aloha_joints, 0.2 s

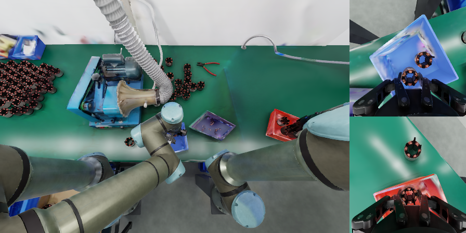R joints 24 -75 122 -138 -90 -110, 322 -626 37, 1 0 -100, -71 70 0, 50. L joints 33 -87 137 -141 -91 -36, 313 11 37, -1 0 -100, 34 94 -1, 50. Camera 150 6 788, 32 0 -95, 0 -100 0
[0.572, -1.523, 2.395, -2.458, -1.582, -0.634, 0.58, 0.427, -1.313, 2.133, -2.406, -1.566, -1.920, 0.57]

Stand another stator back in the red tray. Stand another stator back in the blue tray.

[0.572, -1.519, 2.398, -2.465, -1.582, -0.634, 0.40, 0.426, -1.308, 2.136, -2.413, -1.566, -1.920, 0.40]
